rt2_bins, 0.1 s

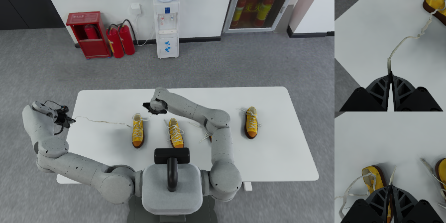R 478 116 162, 19 25 -95, -24 -93 -29, 3. L 409 589 200, 28 -25 -93, -71 -70 -3, 3. Camera -129 1 1268, 49 2 -87, -1 -100 -2

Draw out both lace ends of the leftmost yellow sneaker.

0 131 120 139 127 127 126 255 125 128 128 129 130 123 255
